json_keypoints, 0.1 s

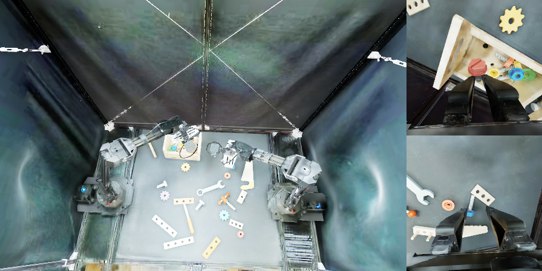R 213 -149 77, 7 8 -99, 98 -18 5, 37. L 304 77 103, 0 -18 -98, -45 88 -16, 10. Camera -213 -5 1246, 44 0 -90, 3 -100 2
{"right": {"points": [205.3, -159.1, 195.8, 185.2, -144.0, 75.0, 241.5, -154.4, 78.0]}, "left": {"points": [304.5, 98.4, 220.6, 297.4, 90.3, 100.2, 310.8, 63.9, 104.9]}}

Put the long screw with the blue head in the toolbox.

{"right": {"points": [203.4, -160.4, 181.4, 180.7, -149.8, 60.6, 236.2, -160.5, 62.5]}, "left": {"points": [305.3, 101.3, 219.6, 299.4, 88.7, 100.0, 308.5, 71.2, 103.0]}}
